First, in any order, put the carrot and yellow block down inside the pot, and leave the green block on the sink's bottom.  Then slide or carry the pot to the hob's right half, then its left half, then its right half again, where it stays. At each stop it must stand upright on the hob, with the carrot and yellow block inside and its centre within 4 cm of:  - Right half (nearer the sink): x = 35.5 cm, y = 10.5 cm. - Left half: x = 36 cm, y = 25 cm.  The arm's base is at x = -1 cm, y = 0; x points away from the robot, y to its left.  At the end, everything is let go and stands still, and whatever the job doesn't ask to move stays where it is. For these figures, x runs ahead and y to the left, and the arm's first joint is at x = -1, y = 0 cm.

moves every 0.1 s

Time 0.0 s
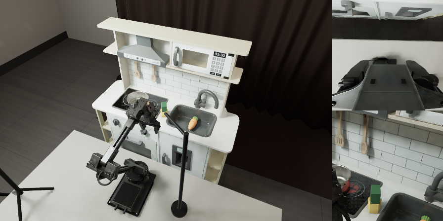C544 R486678402510599509408506538050

R502500510500497500500
R504502517499497501500
R506504527498494502500
R507505532498493502500
R506505528498493502500
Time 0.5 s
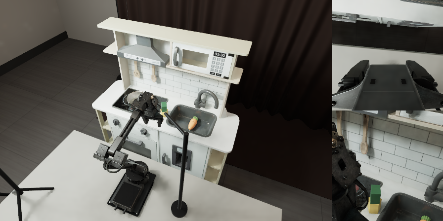C544 R489679413509599509405506529050

R506506529497493502500
R508505532497492502500
R508506532497492502500
R507506532497493502500
R507506534497493503500
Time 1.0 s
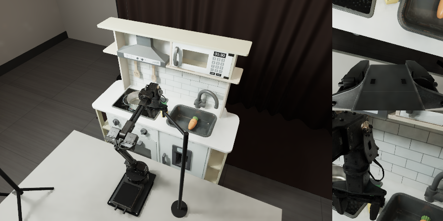C544 R493680429507600506401506513050

R507506533498493503500
R508508532497493502500
R508509533496492502500
R507509529496493503500
R506510524496495503500
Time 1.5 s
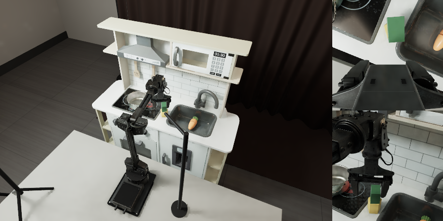C544 R497683447504600504400504497050

R505510521497496502500
R504508518498496502500
R504507514498497502500
R503505510498498502500
R502504505
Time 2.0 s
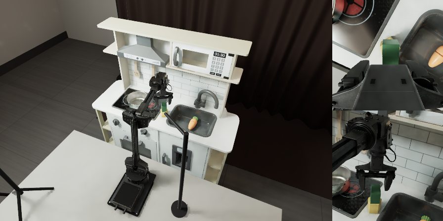C544 R499686455503600502401503489050

R501503504
R501503504499500501500
R501503504499499501500
R502504504499499501500
R502504504498499502500
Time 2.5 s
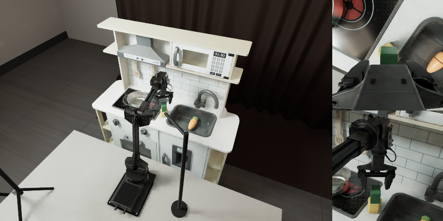C544 R499688458503600501401503486050

R502503503
R501502500
R500500498
R500499497
R500499497
R500500497
R500499497
R500499497
R500499497
R500499497
R500499497
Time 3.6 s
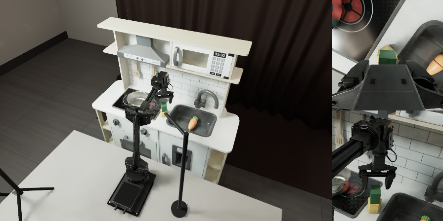C544 R499689460502600500401502485050

R500499498
R500500498
R501500498
R501499498
R501499498
R501500498
R500500498
R501499498
R501499498
R500500498
R501500498
R501499498
R500500498
R500500498
R501499498
R501507496501501500500
R501515495502501500500
R500514495
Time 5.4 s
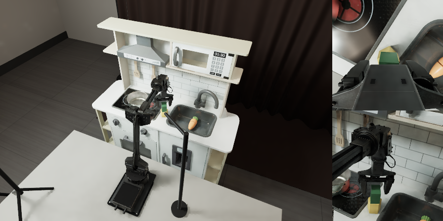C544 R499693459501600499401501484050

R501509496
R501504498500501500465
R501501498500501500465
R502499498500502500479
R502499498500502500490
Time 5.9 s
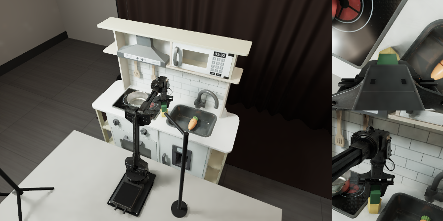C544 R499695459501600500401501484026

R501499497500501500490
R501499497500501500490
R501489499
R502480500
R512482496
R523488491500500500490
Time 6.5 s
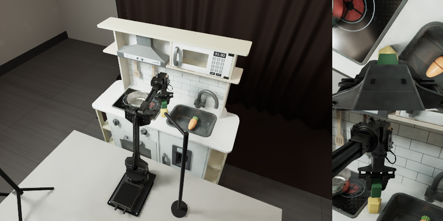C544 R500689459502600501402502481026

R531499486499498501490
R538508483500497501490
R537513482500498501490
R532520483499498501490
R529525485499497501490
